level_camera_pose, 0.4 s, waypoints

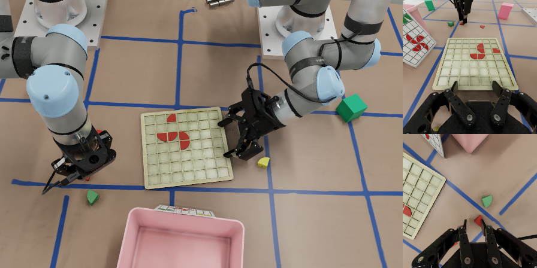R -211 788 350, 0 100 0, -77 0 -64, 40. L 108 807 445, -70 71 -9, -13 0 99, 89. Camera 817, 6 87 50, 100 -7 0
R447697338500600500423500436040 L527702361430571491487500599089

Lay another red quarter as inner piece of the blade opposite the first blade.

R444698336500600500429500430039
